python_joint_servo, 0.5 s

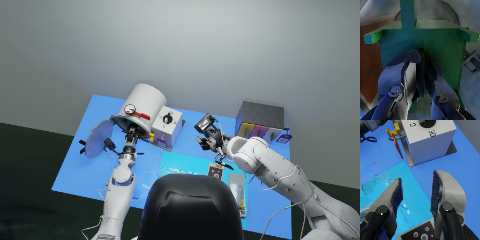R joints -12 -36 25 -115 -10 8 49, 481 -62 304, 53 63 -57, 77 -64 0, 32. L joints 73 -88 -87 -70 -4 -14 0, 603 247 99, 100 -2 1, -1 0 100, 5. Camera 64 4 1167, 48 2 -87, 5 -100 1
right.servo_j([-0.218, -0.631, 0.429, -2.006, -0.183, 0.140, 0.852])
right.gripper.move(0.032)
left.servo_j([1.279, -1.538, -1.518, -1.218, -0.068, -0.237, -0.004])
left.gripper.move(0.005)

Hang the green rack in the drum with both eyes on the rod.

left.servo_j([1.271, -1.542, -1.514, -1.204, -0.063, -0.240, -0.002])
left.gripper.move(0.000)
